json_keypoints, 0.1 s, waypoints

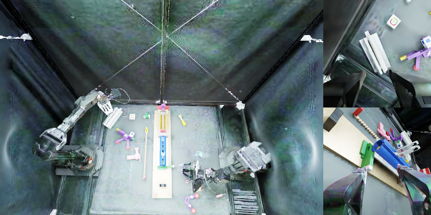R -50 -125 96, 20 93 -32, 62 13 77, 48. L 284 340 193, 13 -7 -99, -81 -58 -7, 42. Camera -208 17 1216, 45 -1 -89, 2 -100 2
{"right": {"points": [-73.4, -236.5, 134.8, -70.8, -129.8, 70.3, -28.7, -120.7, 122.7]}, "left": {"points": [267.8, 348.4, 311.6, 258.9, 322.6, 190.8, 309.0, 358.1, 195.2]}}

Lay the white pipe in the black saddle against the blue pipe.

{"right": {"points": [-72.7, -236.7, 134.4, -70.7, -130.2, 69.4, -28.2, -120.8, 122.2]}, "left": {"points": [277.4, 359.7, 270.0, 269.6, 332.5, 149.5, 311.5, 376.3, 152.2]}}
